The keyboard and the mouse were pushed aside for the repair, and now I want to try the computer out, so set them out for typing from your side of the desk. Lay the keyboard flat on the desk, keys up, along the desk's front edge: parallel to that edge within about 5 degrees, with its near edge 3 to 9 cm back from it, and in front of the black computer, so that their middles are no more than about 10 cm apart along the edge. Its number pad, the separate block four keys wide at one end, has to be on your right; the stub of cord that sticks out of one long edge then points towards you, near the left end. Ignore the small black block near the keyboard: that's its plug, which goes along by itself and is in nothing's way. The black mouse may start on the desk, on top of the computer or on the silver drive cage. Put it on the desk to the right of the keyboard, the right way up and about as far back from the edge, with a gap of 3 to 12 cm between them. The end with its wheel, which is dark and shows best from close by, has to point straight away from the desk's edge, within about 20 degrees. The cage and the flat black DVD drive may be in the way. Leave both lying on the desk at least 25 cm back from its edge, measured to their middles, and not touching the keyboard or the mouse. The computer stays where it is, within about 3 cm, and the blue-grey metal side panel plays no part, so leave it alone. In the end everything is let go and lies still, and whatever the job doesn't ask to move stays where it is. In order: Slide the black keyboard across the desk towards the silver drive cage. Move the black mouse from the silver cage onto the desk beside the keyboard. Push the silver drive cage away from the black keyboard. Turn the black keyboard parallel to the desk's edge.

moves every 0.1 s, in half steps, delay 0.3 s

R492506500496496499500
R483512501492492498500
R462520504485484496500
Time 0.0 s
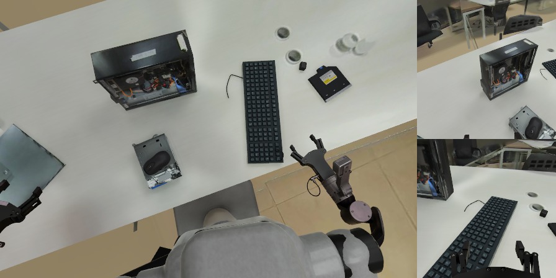C577 R576708295456526586589498546071e594664164 L392643254514557581598503481071e416642139

R446528506479476494500
R436530505479472494493
R434532504479470494493
R434532504479468492491
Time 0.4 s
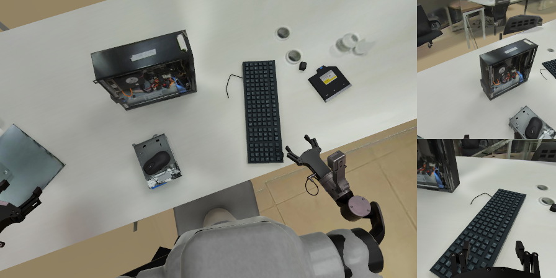C577 R573711295453532582587500550071e597665165 L392643254514557581598503481071e416642139

R438532505480468490494
R439532503480468490492
R441530502482468489495
R444530501485468485492
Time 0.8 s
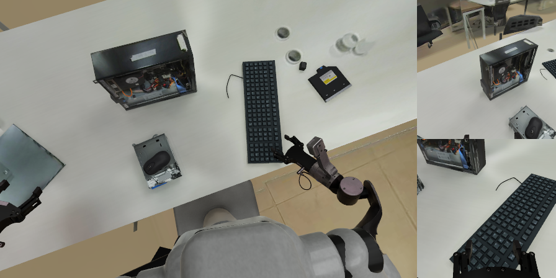C577 R559719295438549561573507568062e611668178 L392643254514557581598503481071e416642139

R446530501486466484494
R450526500488466484491
R456524502491468481494
R461522499491470479491
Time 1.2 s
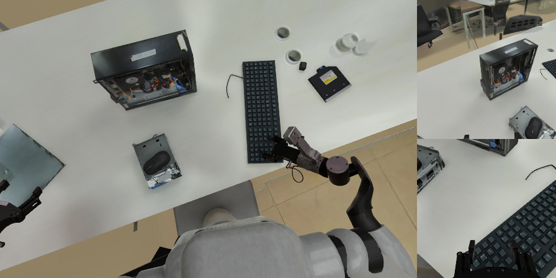C577 R548725295432561541559511580054e620671194 L392643254514557581598503481071e416642139

R465518500492470477494
R471514500496470476491
R473510501498470477494
R477508500498472477491
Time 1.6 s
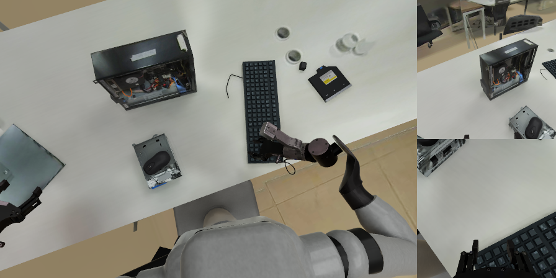C577 R538732293435574517538513592043e626673217 L392643254514557581598503481071e416642139

R481506501500474477494
R485504500501472475491
R487504501501472475494
R490498505502484486500
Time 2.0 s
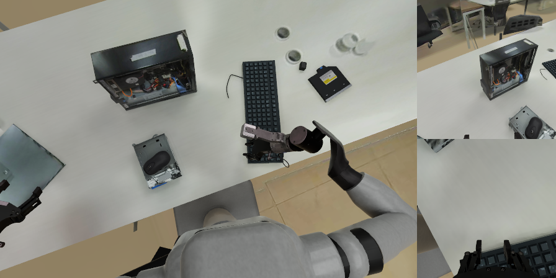C577 R534735292445584503522511597034e625673233 L392643254514557581598503481071e416642139

R491498504504484487494
R497504497502478478494
R493502496502474478492
R493498502504474478495e476470570
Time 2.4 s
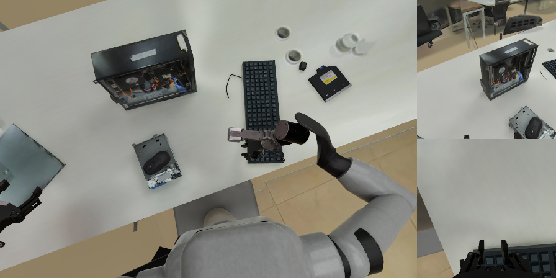C577 R531736291461592495505508600025e621672248 L392643254514557581598503481071e416642139

R496498501504476480492e476462570
R499498504505476481494
R499498504505474481494
R498498501503472482500
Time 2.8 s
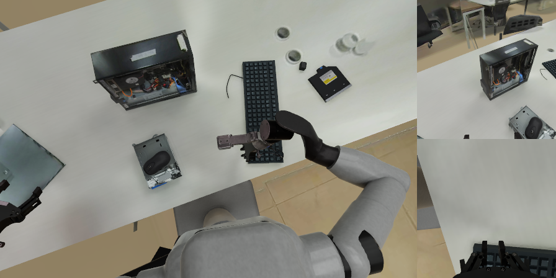C577 R531737289477597490489508599016e616669260 L392643254514557581598503481071e416642139

R497500503504472485500e468462553
R499500504504472485500e469458551
R502498509505478489492
R498498506504484493492
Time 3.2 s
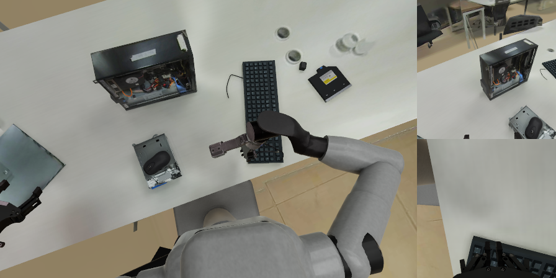C577 R530737289492599489471508595009e610664270 L392643254514557581598503481071e416642139

R501500502501492496500
Re497486510
Re498486508
R503500505
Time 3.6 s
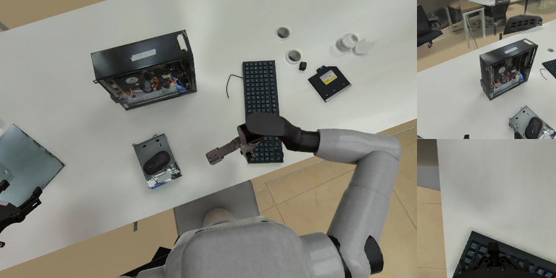C577 R531737289500600491459508591000e606659277 L392643254514557581598503481071e416642139

hold
hold
hold
R502510501
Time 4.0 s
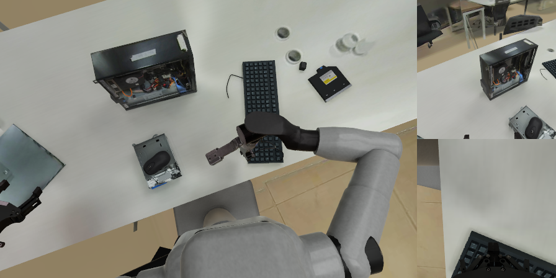C577 R530737289500600491457508590000e606657278 L392643254514557581598503481071e416642139

R502520501
R501544498
R499560498e488508505
R506560493e493502504
R515548500501500498500
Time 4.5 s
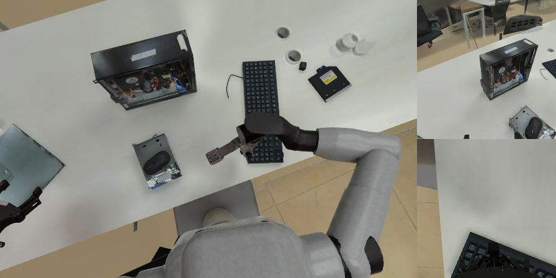C577 R530740290500600492458508590000e605658278 L392643254514557581598503481071e416642139

R525528499498502499500
R533514495
R542504498499506502500
R545500494499508502500
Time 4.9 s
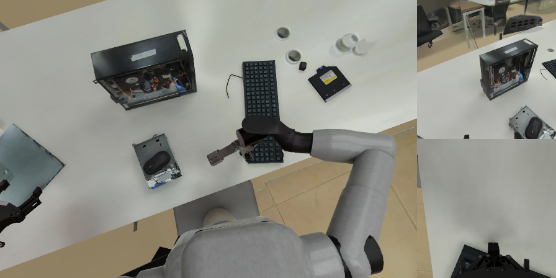C577 R532751290500600492458508591000e605660277 L392643254514557581598503481071e416642139

R554500494498508499500e537474481
R554502494496508499500e535472481
R556502499498508499500
R554500501498508501500
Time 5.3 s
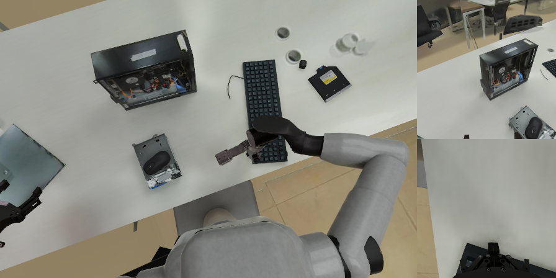C577 R539751289498600491461508592000e611658273 L392643254514557581598503481071e416642139

R554500501498510499500
R554500501498510499500
R551502502498508499500
R553500505498508499500
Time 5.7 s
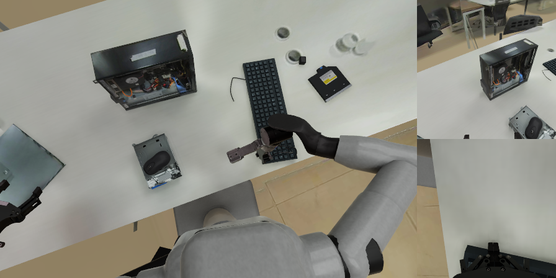C577 R549751289497599489466509594000e618653268 L392643254514557581598503481071e416642139

R554500507498510499500
R555502510500510500500
R555502512500510500500
R557502512499510498500
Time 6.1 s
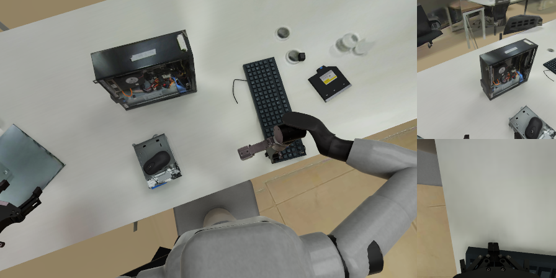C577 R558750289495599487471511595000e624650263 L392643254514557581598503481071e416642139

R556500514501510496500
R556500516501510496500
R551500517501510498500
R500500500500500500500
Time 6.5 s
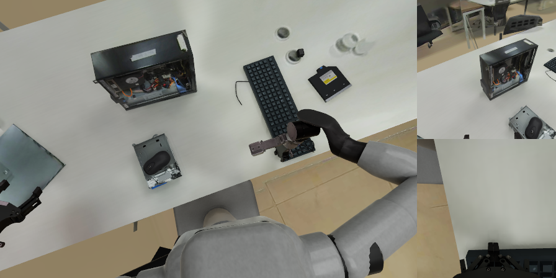C577 R566750291493599487476511596000e627647259 L392643254514557581598503481071e416642139

R500500500500500500500
R489498495498496506500
R508500502
hold
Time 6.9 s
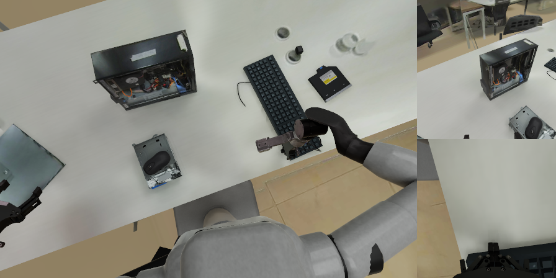C577 R572750292494599487480511597000e629645257 L392643254514557581598503481071e416642139

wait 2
R498500499500500500540
R498500499501500498540
R496502499501500498533
R491502495500500500514
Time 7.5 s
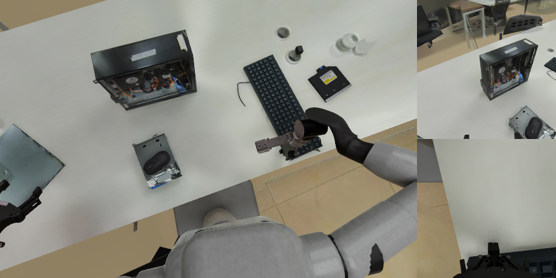C577 R571750292493599487479511597004e629645257 L392643254514557581598503481071e416642139

R491502495500500500480
R491502493500498500478
R495502496501500498473
R501502498499500498484
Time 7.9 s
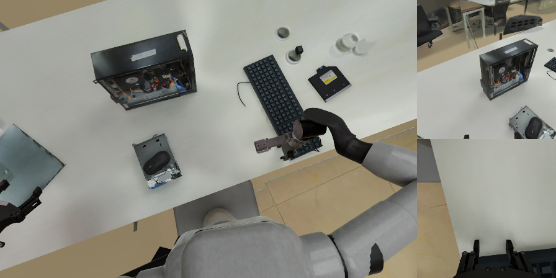C577 R571750292493599487480511597041e629645257 L392643254514557581598503481071e416642139

R512500501501500498486
R523500509501502498495
R530498511501504498500
R532498511
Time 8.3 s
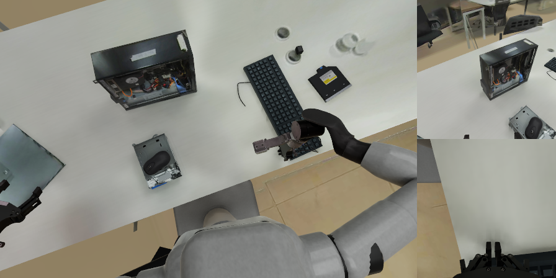C577 R570751292494599487480512597003e628646257 L392643254514557581598503481071e416642139

R534498514501506498500
R539500517501508496500
R541500518501508496500
R539498517503506497500
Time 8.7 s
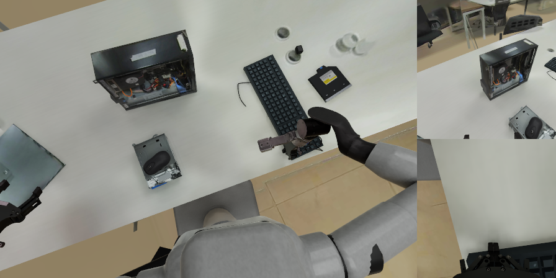C577 R575750293494599487482512598000e630644256 L392643254514557581598503481071e416642139

R533498516503506497500
R525498513
R514484508501502498514
R509472505501502498507
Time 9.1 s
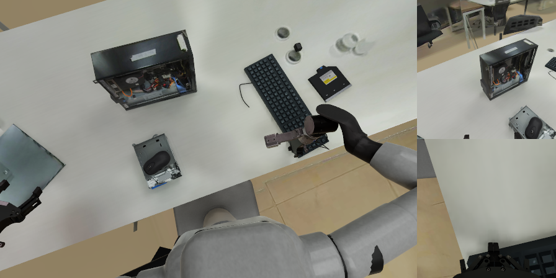C577 R580750295494599487485512598000e631643254 L392643254514557581598503481071e416642139

R498448501502502499540
R490432497502500499535
R488440499502498501540
R492454500502500501535
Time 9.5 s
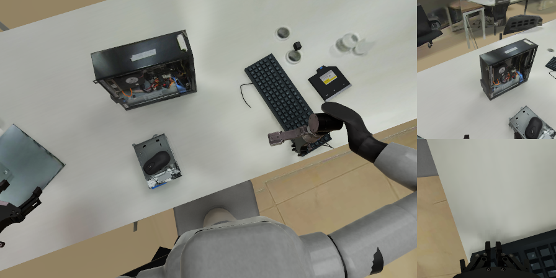C577 R583748296495599487487512598008e631642253 L392643254514557581598503481071e416642139

R496474499502500501524
R498490501502500501511
hold
hold
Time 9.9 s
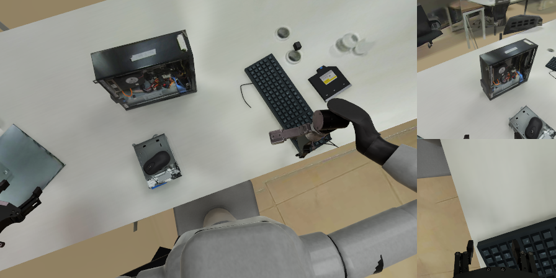C577 R582736295495599488488511599064e633638249 L392643254514557581598503481071e416642139

hold
R498500508500498500500e498502506
R497500526503492503500e494502513
R496502549505486505500e489502524
R499498575509480505500e483498537
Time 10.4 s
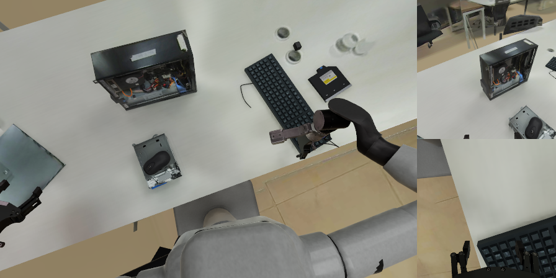C577 R582735296495599489488511599070e633637249 L392643254514557581598503481071e416642139

R505490593512476503500e479492546
R513478608514472502500e476482549
R523464617515472498500e473472551
R535452618516474494500e472464546
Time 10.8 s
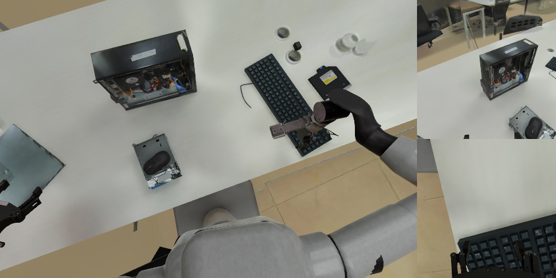C577 R581735306492599492476506597070e631637255 L392643254514557581598503481071e416642139

R542442610517476492500e474458538
R544440594515480490500e477458529
R539446574513484491500e482464520
R527462545508490494500e488478511
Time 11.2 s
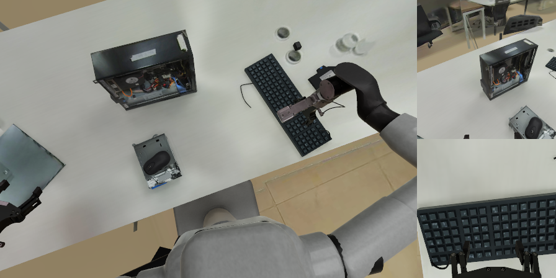C577 R584730326493600499458498591070e626633263 L392643254514557581598503481071e416642139

R513484520e495490505
R505496504
R502500499
hold
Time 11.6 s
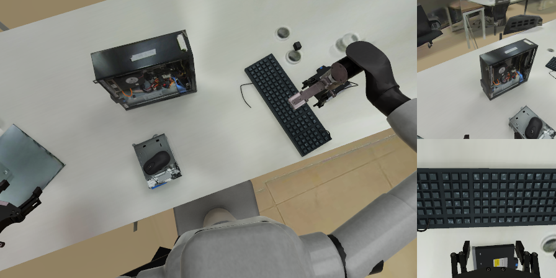C577 R592719340498600507448493585070e623626267 L392643254514557581598503481071e416642139

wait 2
R504508507
R506514516
R508530531
R510540545
R515548550
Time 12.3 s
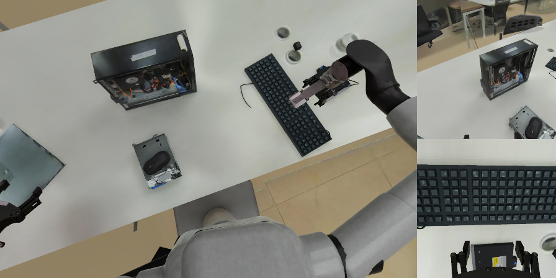C577 R592719341499600507447493585070e622626268 L392643254514557581598503481071e416642139

R516550552
R510532532
R508534529
R509546542
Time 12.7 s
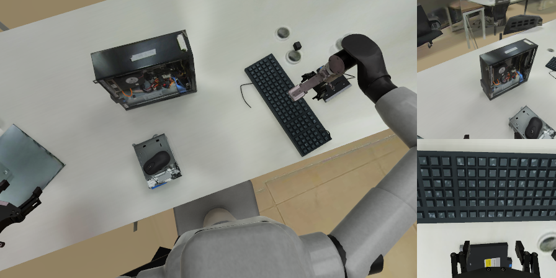C577 R595727351498600507447493584070e615629276 L392643254514557581598503481071e416642139

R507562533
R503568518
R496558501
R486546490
